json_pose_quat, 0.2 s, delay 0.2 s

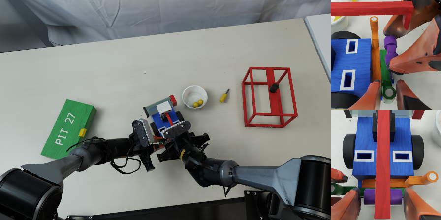R 231 -41 86, 60 18 -78, 29 -96 0, 38. L 227 12 79, 17 -79 -59, -97 -22 2, 12. Camera 9 -5 867, 39 -1 -92, -12 -99 -4
{"right": {"position": [0.231, -0.041, 0.086], "rotation": [0.048, -0.933, -0.140, -0.327], "gripper": 0.038}, "left": {"position": [0.227, 0.012, 0.079], "rotation": [0.290, 0.699, -0.552, 0.349], "gripper": 0.012}}

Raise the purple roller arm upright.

{"right": {"position": [0.233, -0.041, 0.087], "rotation": [0.048, -0.933, -0.141, -0.328], "gripper": 0.033}, "left": {"position": [0.229, 0.013, 0.081], "rotation": [0.290, 0.702, -0.546, 0.353], "gripper": 0.026}}
